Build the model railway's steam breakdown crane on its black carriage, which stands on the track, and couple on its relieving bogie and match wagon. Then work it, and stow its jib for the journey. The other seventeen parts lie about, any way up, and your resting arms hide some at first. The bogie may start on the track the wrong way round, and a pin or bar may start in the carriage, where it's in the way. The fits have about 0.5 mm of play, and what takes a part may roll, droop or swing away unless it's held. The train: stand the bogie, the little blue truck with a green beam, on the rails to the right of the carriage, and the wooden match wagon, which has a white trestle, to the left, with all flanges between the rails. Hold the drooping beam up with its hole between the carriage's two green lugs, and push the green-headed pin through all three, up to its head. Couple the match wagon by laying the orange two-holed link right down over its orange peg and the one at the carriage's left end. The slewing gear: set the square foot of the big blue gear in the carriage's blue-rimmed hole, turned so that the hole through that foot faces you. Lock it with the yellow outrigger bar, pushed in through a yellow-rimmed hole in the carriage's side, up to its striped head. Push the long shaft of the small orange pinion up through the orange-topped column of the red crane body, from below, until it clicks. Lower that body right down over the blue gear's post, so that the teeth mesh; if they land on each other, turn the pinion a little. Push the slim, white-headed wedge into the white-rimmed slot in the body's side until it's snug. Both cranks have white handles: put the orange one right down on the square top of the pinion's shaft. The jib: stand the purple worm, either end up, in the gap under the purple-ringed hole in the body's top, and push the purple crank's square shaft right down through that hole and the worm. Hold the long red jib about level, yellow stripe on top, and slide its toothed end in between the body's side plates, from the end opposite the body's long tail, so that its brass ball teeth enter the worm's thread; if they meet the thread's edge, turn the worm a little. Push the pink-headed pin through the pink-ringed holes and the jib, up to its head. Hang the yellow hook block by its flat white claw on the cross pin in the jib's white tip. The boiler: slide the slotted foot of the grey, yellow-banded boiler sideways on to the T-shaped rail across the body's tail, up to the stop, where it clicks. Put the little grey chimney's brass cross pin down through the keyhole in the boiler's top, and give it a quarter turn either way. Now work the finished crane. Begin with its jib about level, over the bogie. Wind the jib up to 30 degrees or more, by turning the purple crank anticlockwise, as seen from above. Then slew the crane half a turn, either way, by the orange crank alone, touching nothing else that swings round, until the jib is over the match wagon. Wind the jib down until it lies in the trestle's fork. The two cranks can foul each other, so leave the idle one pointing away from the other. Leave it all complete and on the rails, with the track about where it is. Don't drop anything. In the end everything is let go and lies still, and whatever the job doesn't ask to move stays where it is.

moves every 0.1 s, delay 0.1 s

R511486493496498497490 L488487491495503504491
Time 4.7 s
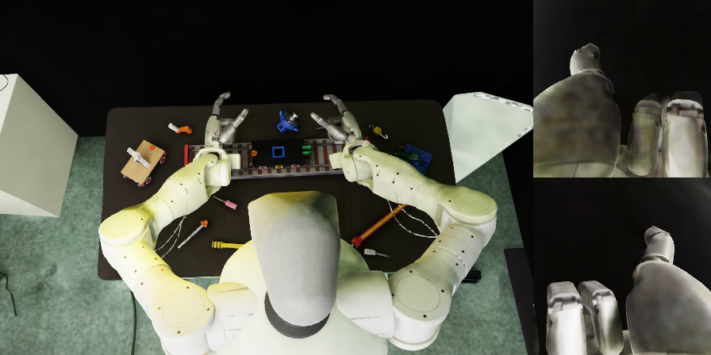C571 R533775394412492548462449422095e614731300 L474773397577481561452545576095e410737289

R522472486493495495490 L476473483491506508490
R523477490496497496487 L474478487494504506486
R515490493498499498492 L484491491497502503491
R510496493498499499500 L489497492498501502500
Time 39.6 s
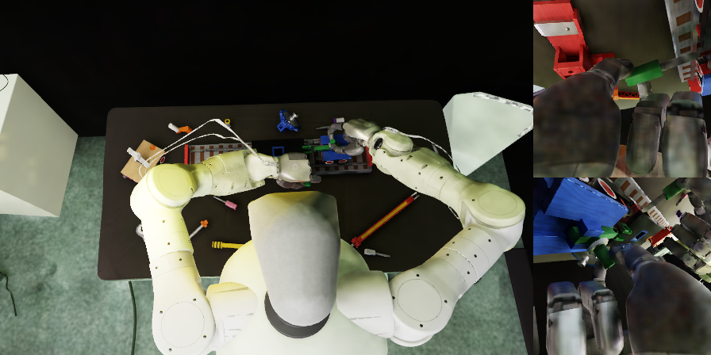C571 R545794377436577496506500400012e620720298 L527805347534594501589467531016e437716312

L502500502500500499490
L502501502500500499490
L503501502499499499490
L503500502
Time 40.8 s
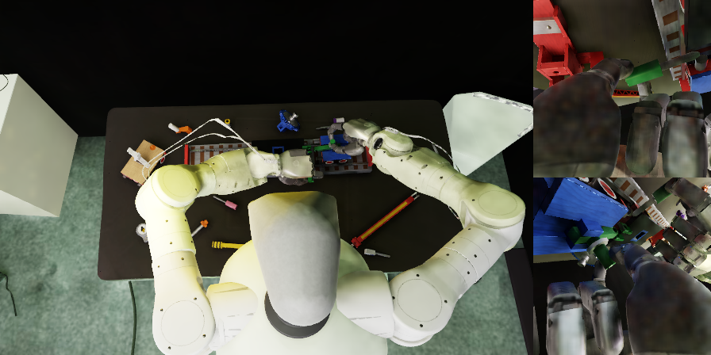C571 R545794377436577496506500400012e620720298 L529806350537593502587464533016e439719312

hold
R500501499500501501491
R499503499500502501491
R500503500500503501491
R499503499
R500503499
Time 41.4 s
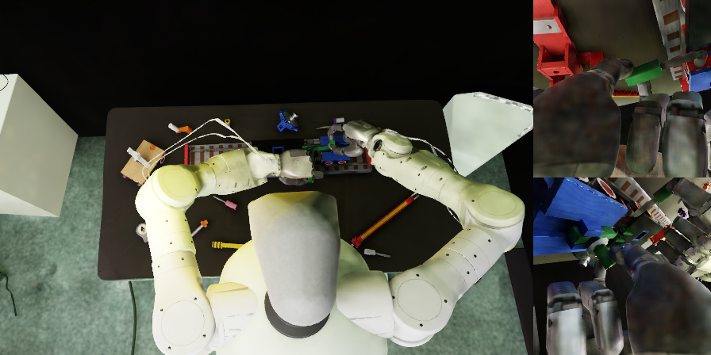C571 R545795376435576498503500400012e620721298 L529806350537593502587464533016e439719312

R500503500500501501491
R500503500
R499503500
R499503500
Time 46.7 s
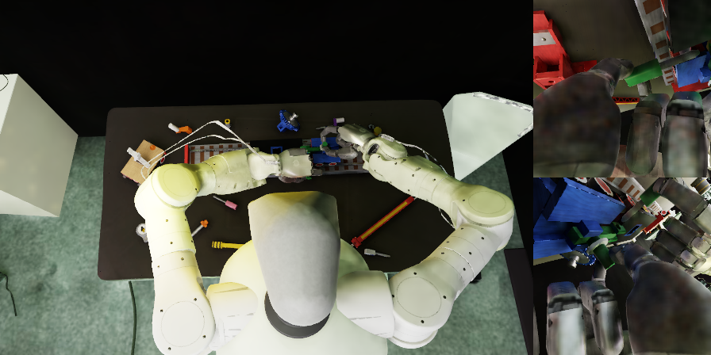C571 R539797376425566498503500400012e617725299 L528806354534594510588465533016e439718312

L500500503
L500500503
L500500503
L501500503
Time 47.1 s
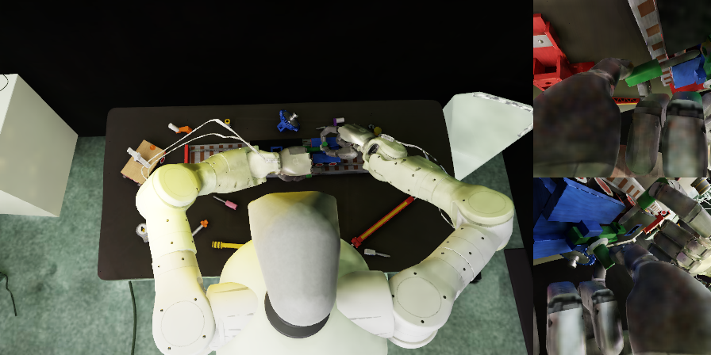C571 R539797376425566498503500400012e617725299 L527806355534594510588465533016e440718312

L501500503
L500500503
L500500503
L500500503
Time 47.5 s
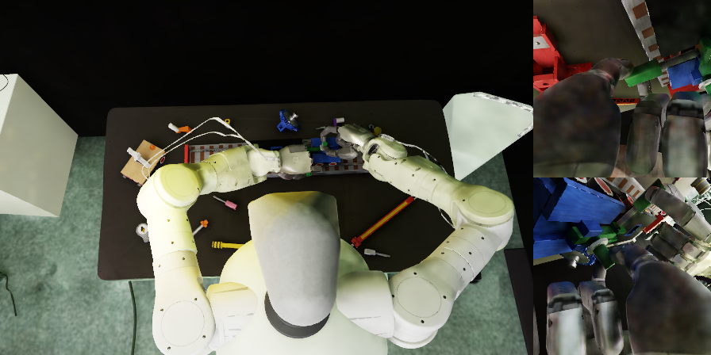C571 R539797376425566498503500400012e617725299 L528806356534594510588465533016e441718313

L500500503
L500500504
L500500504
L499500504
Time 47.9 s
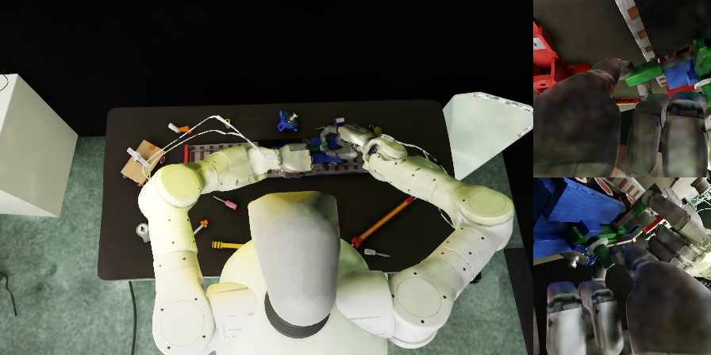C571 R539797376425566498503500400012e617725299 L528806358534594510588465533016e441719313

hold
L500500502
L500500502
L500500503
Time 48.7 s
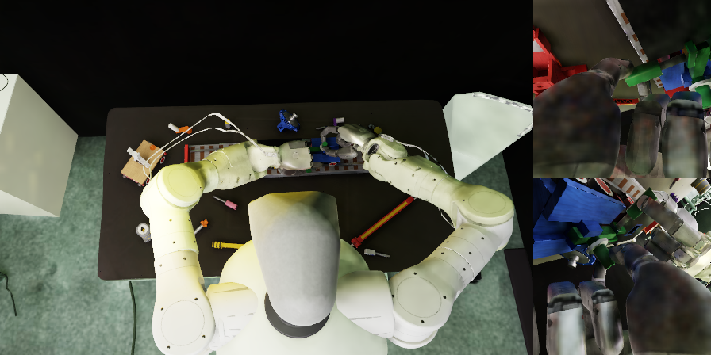C571 R539797376425566498503500400012e617725299 L528806359534594509588465533016e442719313

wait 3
L500500501
L500500502501500501490
L500500502
hold
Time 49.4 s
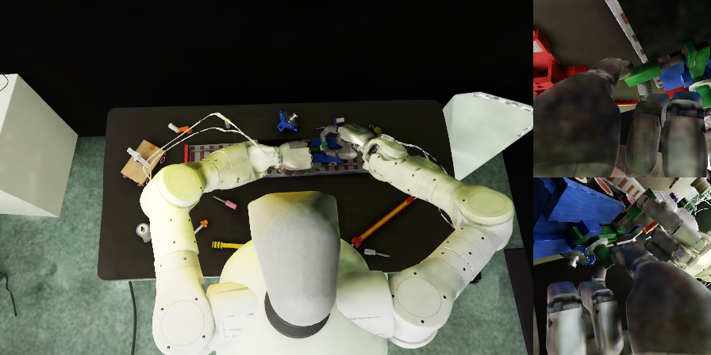C571 R539797376425566498503500400012e617725299 L528806359533594510588465532016e442719313

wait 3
R500500500500500500514
R500500500500500500509
R500500499500500500507
R500500499
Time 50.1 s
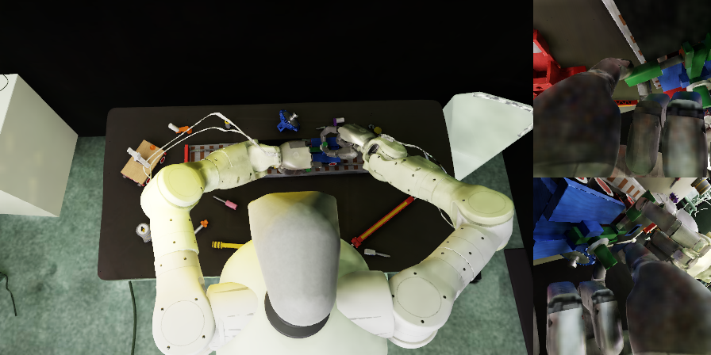C571 R539797376425566498503500400017e617725299 L528806360533594510588465532015e442719313

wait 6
L500500501
L500500503
L500500504
L500500504
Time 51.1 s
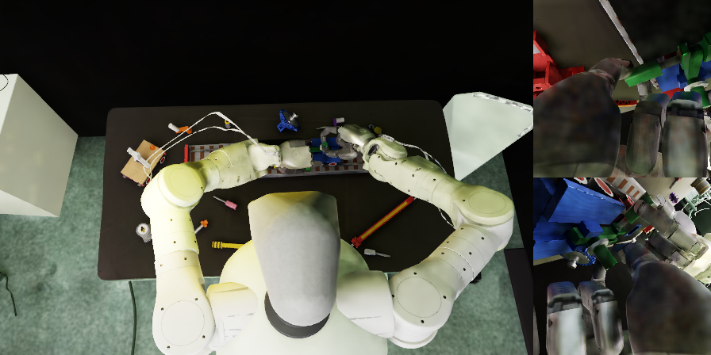C571 R539797376425566498503500400017e617725299 L527806361533594510588466532015e442719313

hold
L500500502
L500500503
L500500502
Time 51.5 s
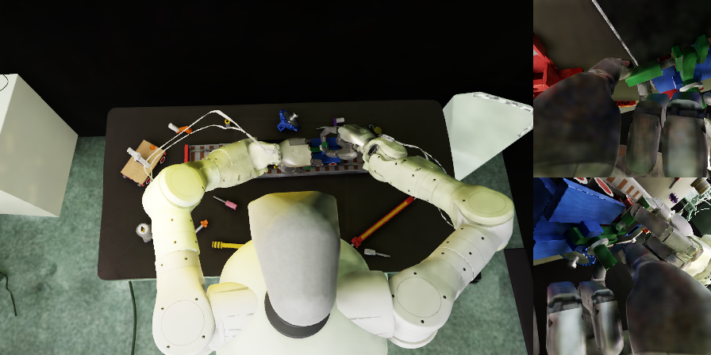C571 R539797376425566498503500400017e617725299 L527806362533594510588466533015e443720313

L500500502
L500500502
L500500502
L500500502
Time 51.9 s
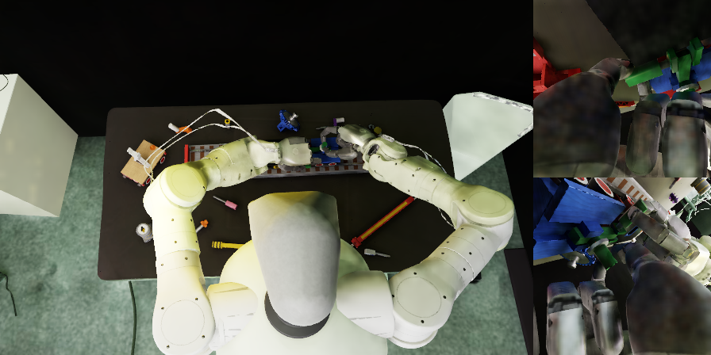C571 R539797376425566498503500400017e617725299 L527806363533594510588466532015e443720313

hold
L500500500
hold
hold
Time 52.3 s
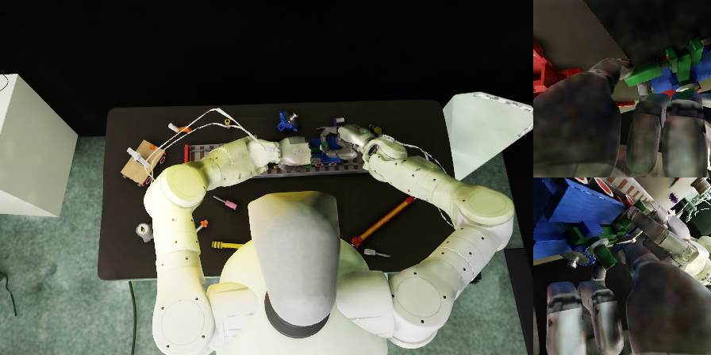C571 R539797376425566498503500400017e617725299 L527806363533594510588465532015e444720313

hold
L500500500500500500514
hold
L500500500500500500496
L500500500500500500489
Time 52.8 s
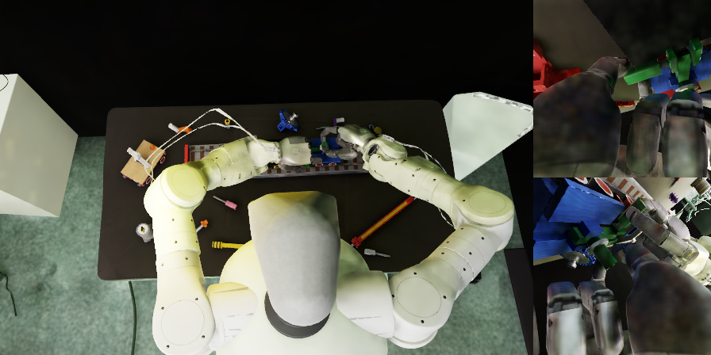C571 R539797376425566498503500400017e617725299 L527806363533594510588465532019e444720313

L500500500500500500495
hold
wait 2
L499499501500500500514
L498499501500500500514
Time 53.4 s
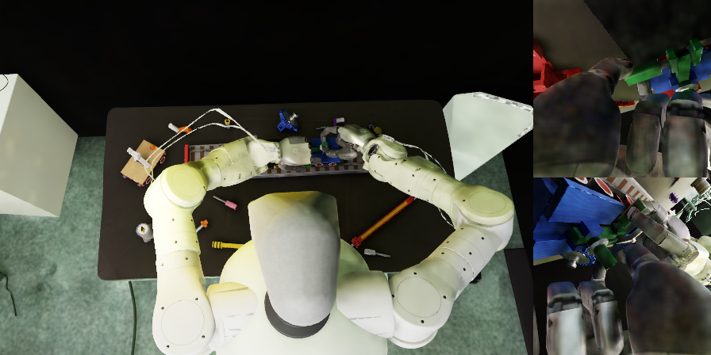C571 R539797376425566498503500400017e617725299 L527806363533594510588465532018e443720313

L498499498500500500507
L500500494
L500500494
L500500494
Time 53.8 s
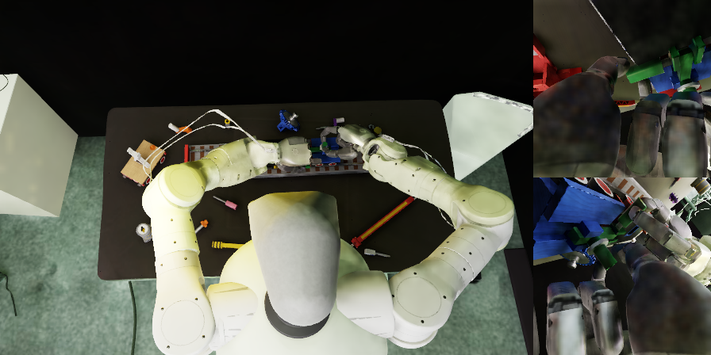C571 R539797376425566498503500400017e617725299 L527805362533594510588465532024e442719313

L499500495500500500496
L500501496
L500501496
L500501495
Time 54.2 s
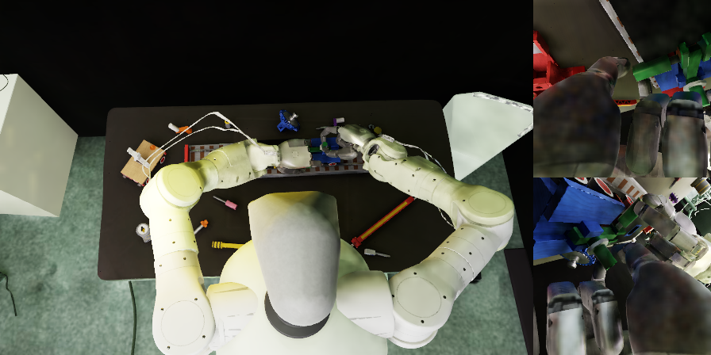C571 R539797376425566498503500400017e617725299 L527806360533594511588465532023e442719313

L500500496
L500500496
L500501496
L499501496
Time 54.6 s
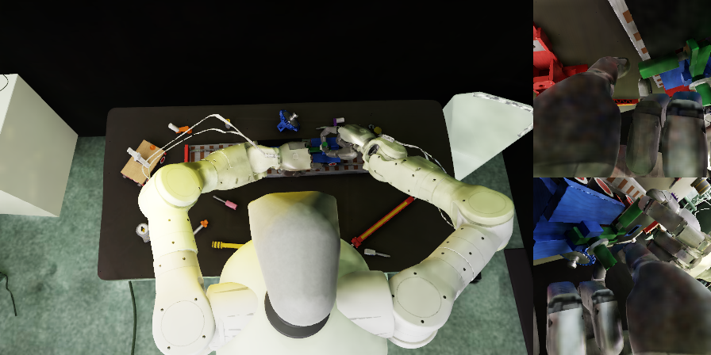C571 R539797376425566498503500400017e617725299 L527806358533594511588465532023e441718313

L499501497
L500502498500500500479
L501503499500500500479
L501504499
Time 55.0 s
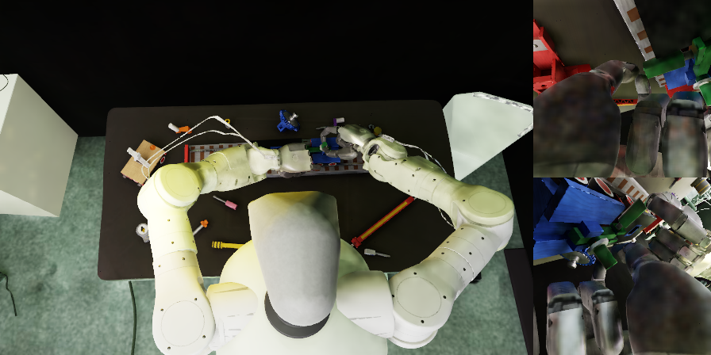C571 R539797376425566498503500400017e617725299 L527806357533594511588465533000e441718313

L501503499
L500502499
hold
hold
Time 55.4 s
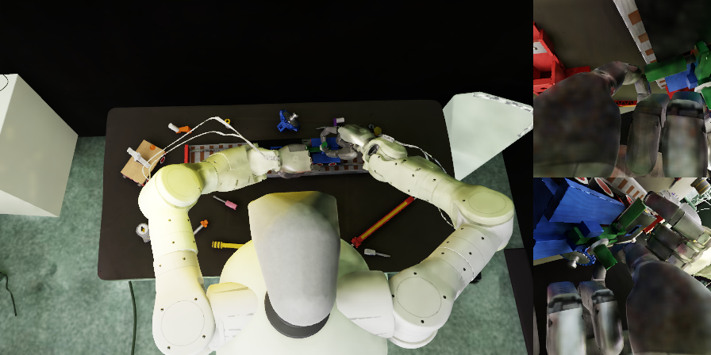C571 R539797376425566498503500400017e617725299 L527807357533594511588465533000e441719313

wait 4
L500500501
L500500502
L501500502
L501500502
L500500503
L500499504
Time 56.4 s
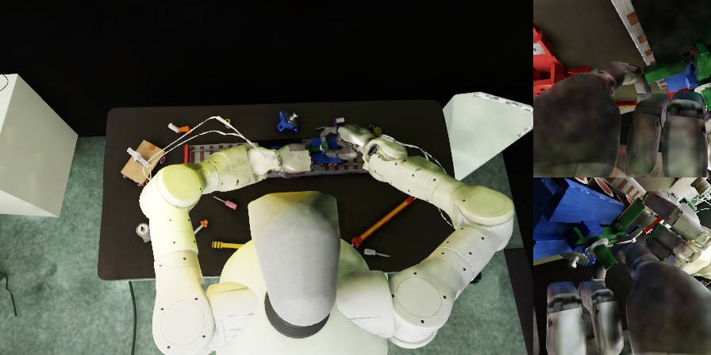C571 R539797376425566498503500400017e617725299 L527807358533594510588465532000e442719313

L500500500
hold
hold
hold
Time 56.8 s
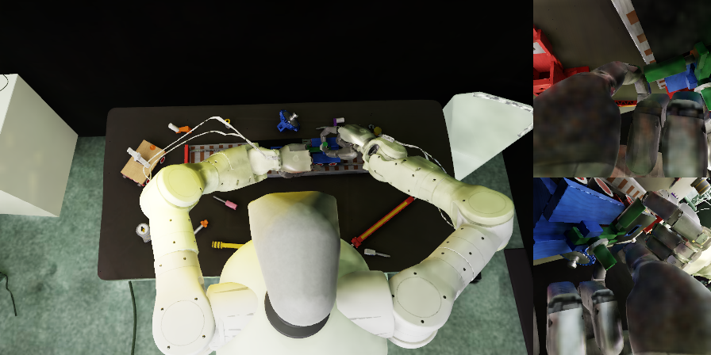C571 R539797376425566498503500400017e617725299 L528807358534594510588465532000e442719313

hold
L500500502
L500500503
L500500504
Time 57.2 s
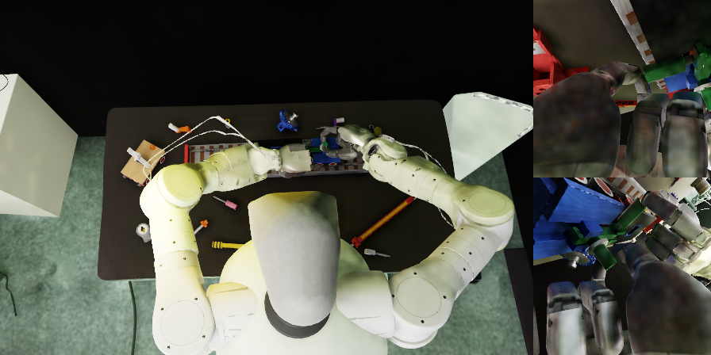C571 R539797376425566498503500400017e617725299 L528807358533594510588465532000e442719313

L500500500
L500500500
hold
hold
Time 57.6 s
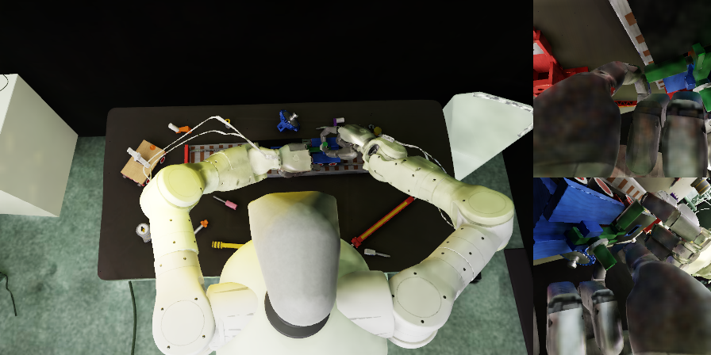C571 R539797376425566498503500400017e617725299 L528807358533594511588465533000e442720313

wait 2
L500500501
L500500502
L500500502
L500500503
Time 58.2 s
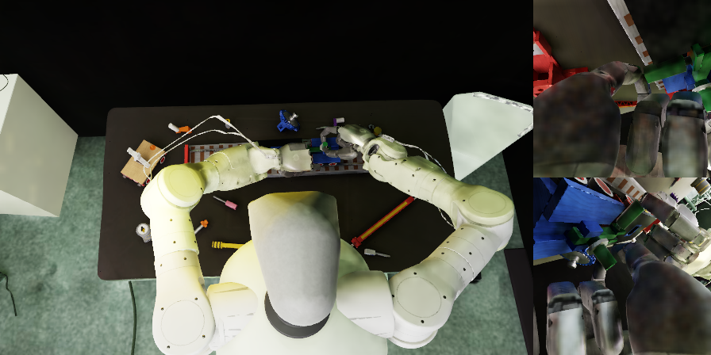C571 R539797376425566498503500400017e617725299 L528807358533594510588465532000e442720313

L500500503
L499500504500501500500
L500500500
hold
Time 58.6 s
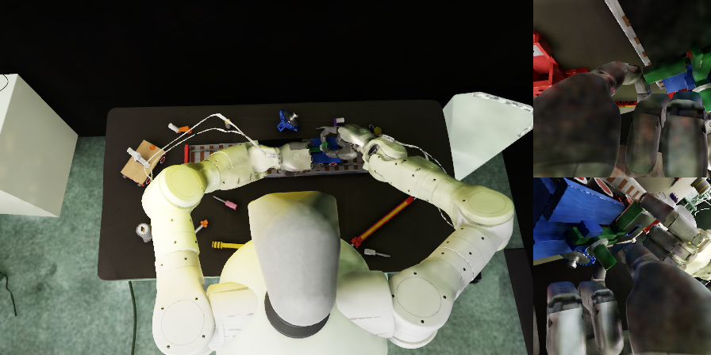C571 R539797376425566498503500400017e617725299 L528807359534594510588465531000e443720313

hold
hold
hold
L499500502
L499500503
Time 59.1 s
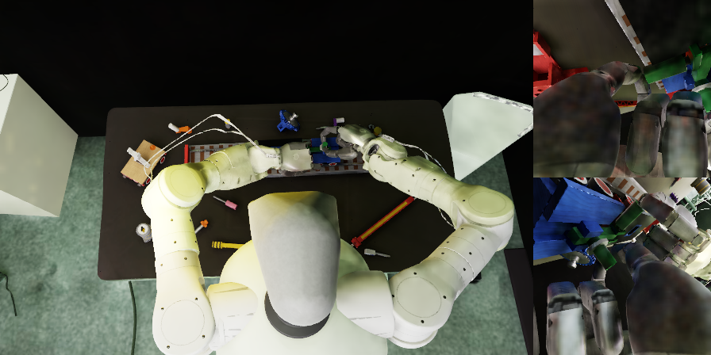C571 R539797376425566498503500400017e617725299 L528807359533594510588465532000e443720313

L500500502
L500500502
L500500503
L500500503
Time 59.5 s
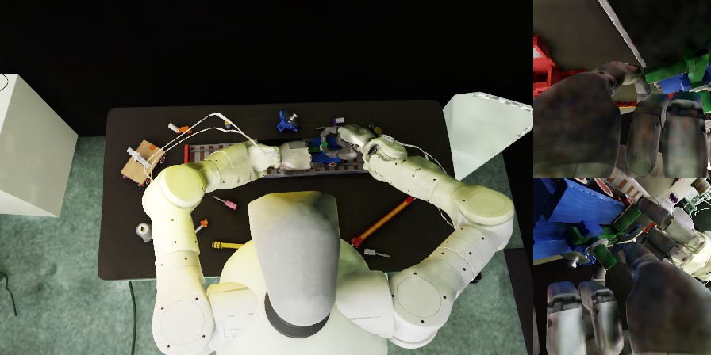C571 R539797376425566498503500400017e617725299 L527808360533594510588465531000e443720313

L500499503
L499499504
L499500505
L500500500500500500500
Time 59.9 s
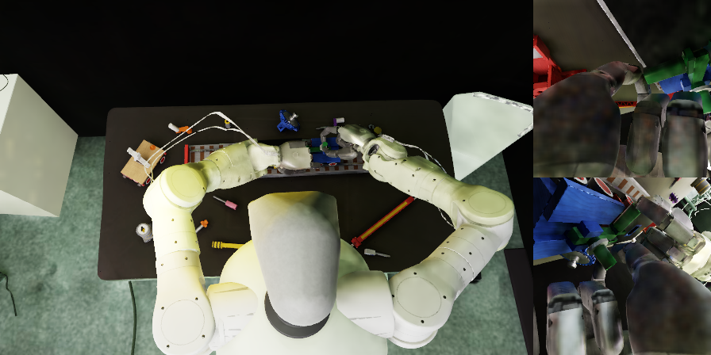C571 R539797376425566498503500400017e617725299 L528808360534594509589465530000e443721313

hold
hold
hold
hold
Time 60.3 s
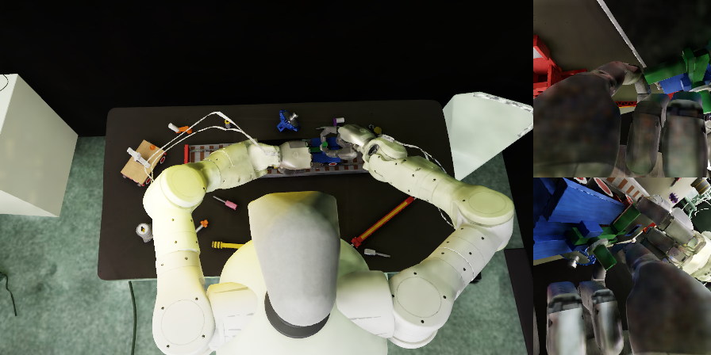C571 R539797376425566498503500400017e617725299 L527808360534594509589465530000e443720313

L500499499
L500499497
L500499496
L500499495
L500498495
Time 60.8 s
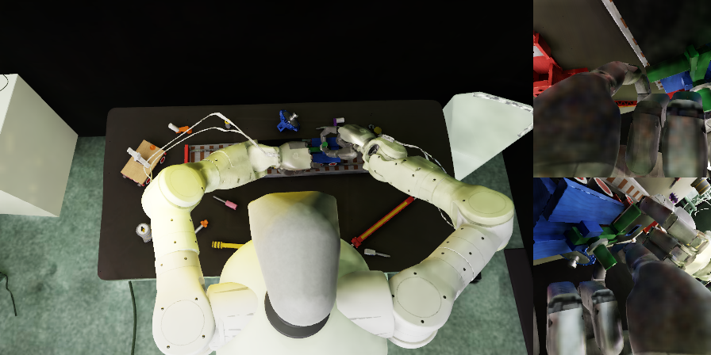C571 R539797376425566498503500400017e617725299 L527807359533594510588465531000e442720313

L500499496
L500499496
L500499496
L501499496
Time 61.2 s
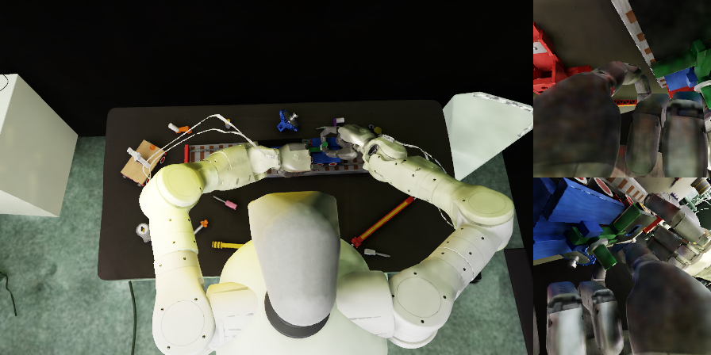C571 R539797376425566498503500400017e617725299 L527806357533594510588465531000e441719313

L501499495
L500499495
L500499496
L500499496
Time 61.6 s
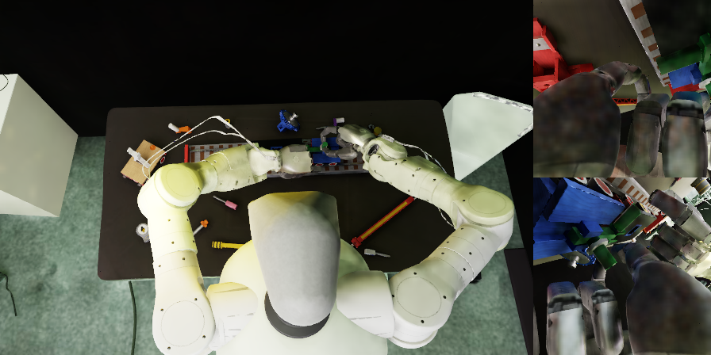C571 R539797376425566498503500400017e617725299 L528806356533594510588465531000e441718313

L500499496
L500499497
hold
hold
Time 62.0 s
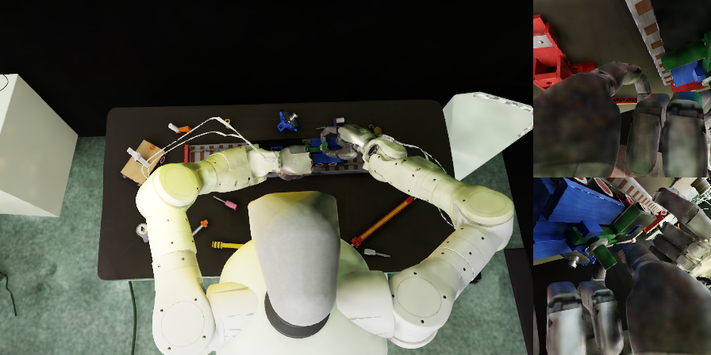C571 R539797376425566498503500400017e617725299 L528805355533594510588465531000e440717313

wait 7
R501500500
hold
R502501500500500500512
R504502499500500500512
R504496499500500500506
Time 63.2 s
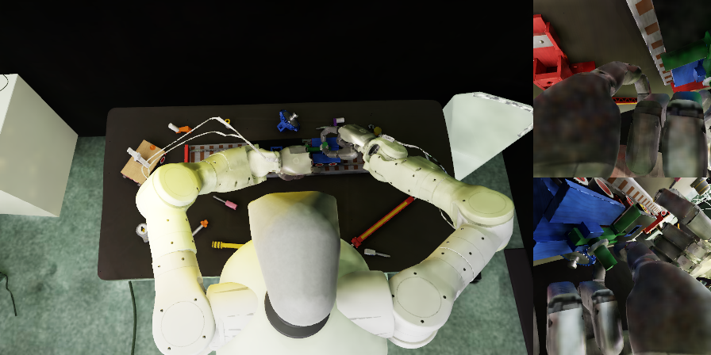C571 R540797375425566498503500400027e618725299 L528805355533594510589465531000e440717313

R504490500
R505484501
R506480501
R504487501
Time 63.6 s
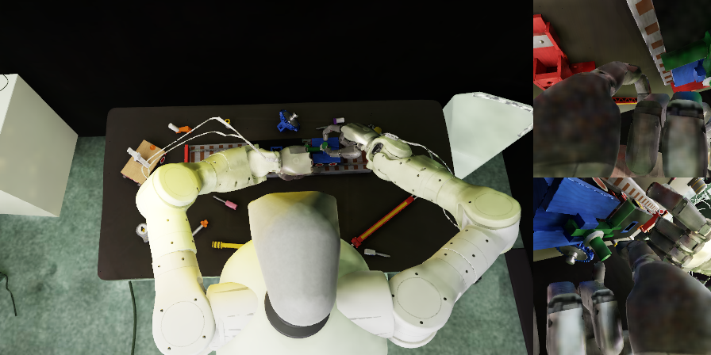C571 R542792375425566497503500400028e620723297 L528805355533594510589465531000e440717313

R502496501
hold
hold
R498496503504497494500
R497492505508494487500
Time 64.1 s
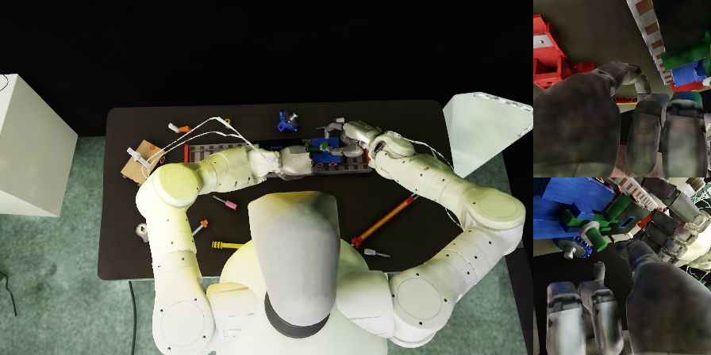C571 R542790375427569498505502400028e620721297 L528805355533594510589465531000e440717313

R493492508509493486500
R491496509508494487500
R492498507506496490500
R492499508505497492500
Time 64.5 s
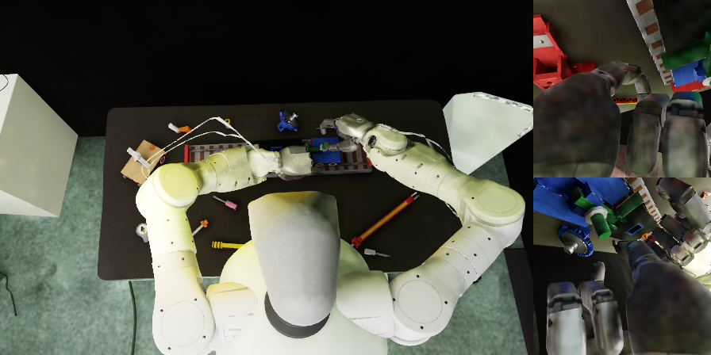C571 R539788378441581501515513402028e618718301 L528805355533594510589465531000e440717313

R491501510505496492500
R489501511505495492500
R492500508504497493500
R492501508504497494500
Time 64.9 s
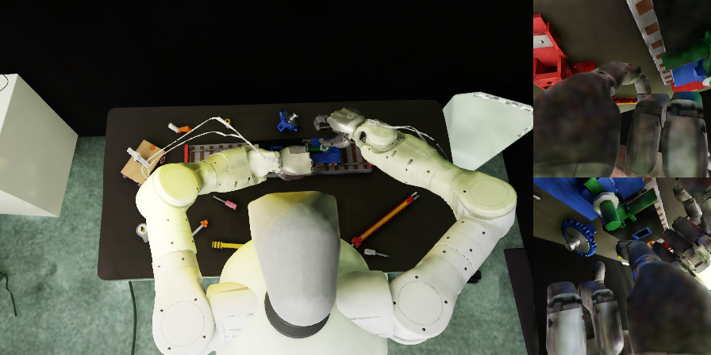C571 R535789382450587505522517404028e614717305 L528805355533594510589465531000e440717313

R491503509505497493500
R490503510505497493500
R490503510504497493500
R493502507503497495500
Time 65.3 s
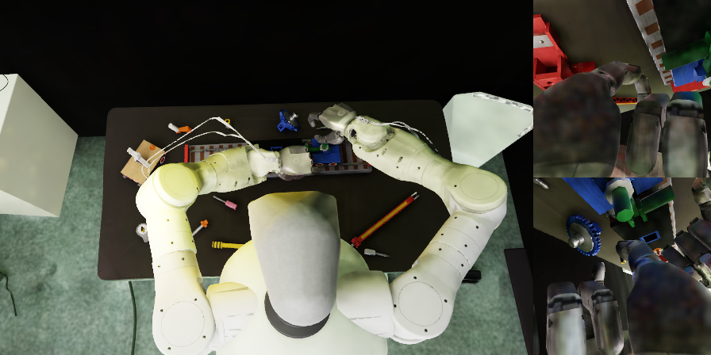C571 R532790386459591509528522406028e610716308 L528805355533594510589465531000e440717313

R493502507503497495505
R492503509504497494505
R490504510504497494500
R490504510504497493500
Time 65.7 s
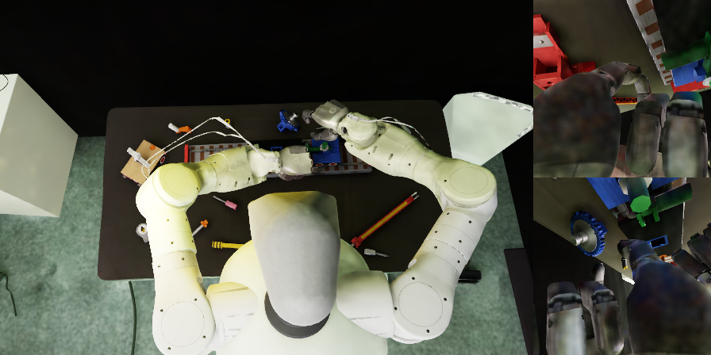C571 R528792389466593512534524409031e605716312 L528805355533594510589465531000e440717313

R492503509503498494500
R492503509503497495500
R492505509504497494500
R490505509505497493500
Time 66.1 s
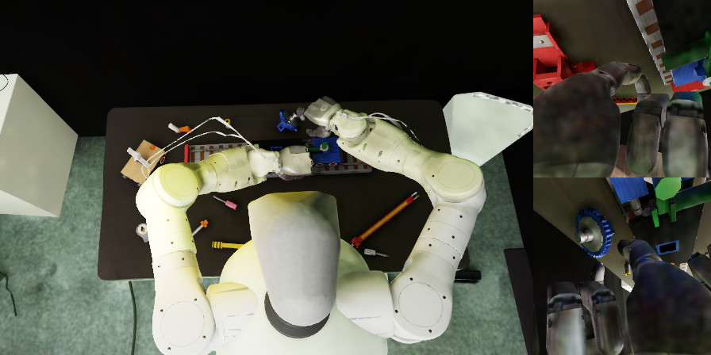C571 R525794393474595516540526412031e599716315 L528805355533594510589465531000e440717313

R491505510505497493500
R492504508503497495500
R493504508503497495500
R493505509504497493500
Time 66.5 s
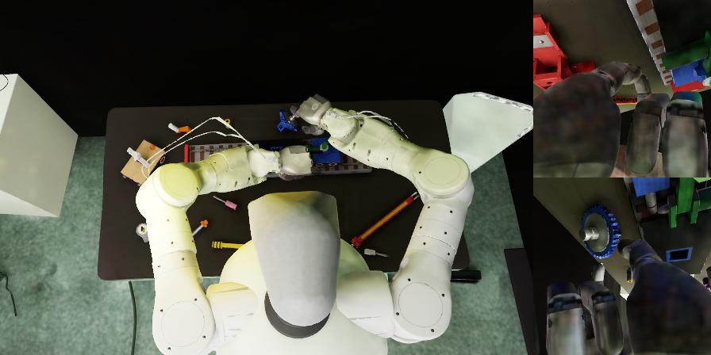C571 R522796397481596521545527415031e593717318 L528805355533594510589465531000e440717313

R493505508504497493500
R493505507503497495500
R494504507503498495500
R496503504502498497500
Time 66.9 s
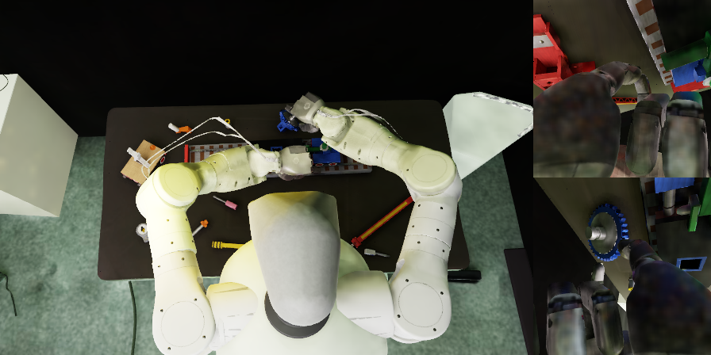C571 R519798400489596526551527419031e588717320 L528805355533594510589465531000e440717313

R497503504502498497500
R497504505503498496500
R496503504503498495500
R497503504503498496500
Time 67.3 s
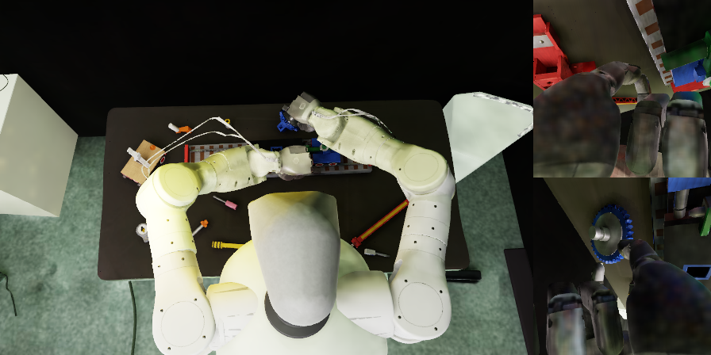C571 R518799401494596529555527421031e584718321 L528805355533594510589465531000e440717313

R497502504503498496500
R497503504502498497500
R497502504502498497500
R498502502502499497500
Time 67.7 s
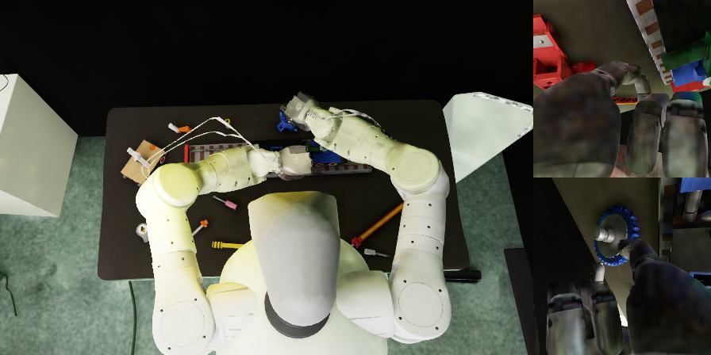C571 R517800403498595532558527424031e581718321 L528805355533594510589465531000e440717313

R498501502
R499502502501499498500
R499502502502498497500
R499502502502498497500
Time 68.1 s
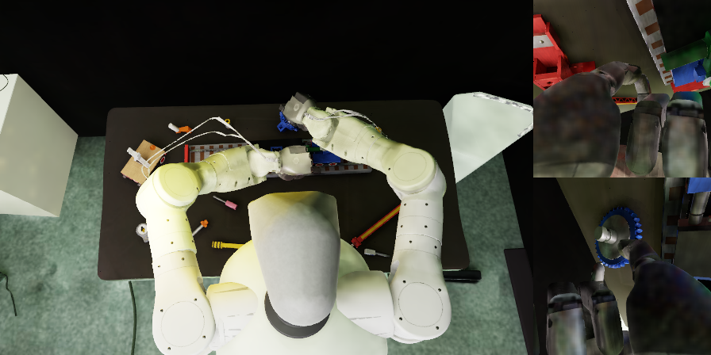C571 R517801404501594534560527425031e579718322 L528805355533594510589465531000e440717313

R499502503502498497500
R499503502502498497500
R499503502502498497500
R499502502503498496500
